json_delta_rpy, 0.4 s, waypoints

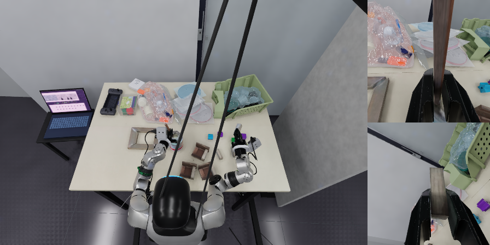R 372 -287 241, 100 -5 -5, -7 -49 -87, 17. L 426 44 167, 93 -26 -27, -19 -95 24, 7. Camera -97 -40 1034, 55 1 -84, 0 -100 -1

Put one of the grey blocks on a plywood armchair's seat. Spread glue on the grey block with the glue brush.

{"right": {"position": {"x": -27.0, "y": 6.7, "z": -0.5}, "rotation": {"roll": -18.1, "pitch": -2.5, "yaw": -1.7}, "grip": 0.00}, "left": {"position": {"x": -14.4, "y": 5.2, "z": 2.3}, "rotation": {"roll": 0.2, "pitch": -0.5, "yaw": 0.6}, "grip": 0.48}}
